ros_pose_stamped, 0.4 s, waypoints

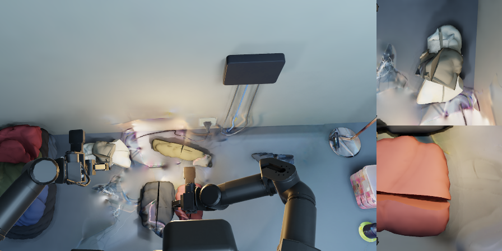R 267 7 5, 4 1 -100, 4 -100 0, 107. L 369 382 200, 26 2 -97, 9 -100 0, 107. Camera 42 19 1328, 41 0 -91, 0 -100 0
right_pose: {position: {x: 0.2668, y: 0.0075, z: 0.0047}, orientation: {x: -1.000, y: -0.019, z: -0.019, w: 0.003}}
right_gripper: {position: 0.1066}
left_pose: {position: {x: 0.3686, y: 0.3824, z: 0.2000}, orientation: {x: -0.990, y: -0.046, z: -0.132, w: 0.006}}
left_gripper: {position: 0.1066}

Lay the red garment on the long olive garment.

right_pose: {position: {x: 0.2656, y: 0.0076, z: -0.0031}, orientation: {x: -1.000, y: -0.020, z: -0.017, w: 0.001}}
right_gripper: {position: 0.0921}
left_pose: {position: {x: 0.3687, y: 0.3824, z: 0.2000}, orientation: {x: -0.990, y: -0.046, z: -0.132, w: 0.006}}
